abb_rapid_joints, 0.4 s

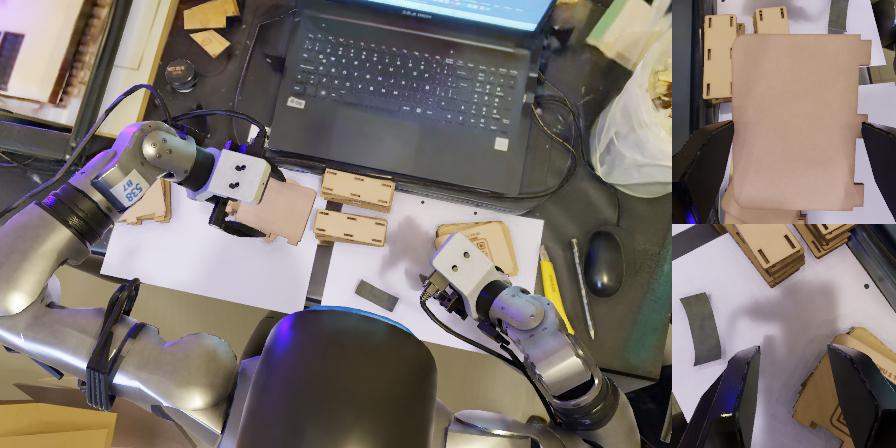R joints -14 -53 -4 -58 51 80 24, 186 -98 71, 31 55 -78, 87 -49 0, 37. L joints -79 98 -79 -14 -53 1 -63, 213 133 110, -8 -70 -71, -99 11 1, 71. Camera 103 27 761, 16 3 -99, 21 -98 1
T_ROB_R: MoveAbsJ [-14.5,-52.9,-3.9,-57.9,51.5,80.1,23.7], vmax, fine, tool0;
T_ROB_R: g_MoveTo 37.4;
T_ROB_L: MoveAbsJ [-78.6,97.6,-79.5,-14.2,-53.0,1.0,-62.6], vmax, fine, tool0;
T_ROB_L: g_MoveTo 71.2;

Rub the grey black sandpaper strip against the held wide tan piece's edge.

T_ROB_R: MoveAbsJ [-23.5,-52.0,7.4,-59.2,65.5,84.9,6.7], vmax, fine, tool0;
T_ROB_R: g_MoveTo 36.7;
T_ROB_L: MoveAbsJ [-78.2,97.7,-79.8,-14.2,-53.6,1.3,-62.5], vmax, fine, tool0;
T_ROB_L: g_MoveTo 56.1;
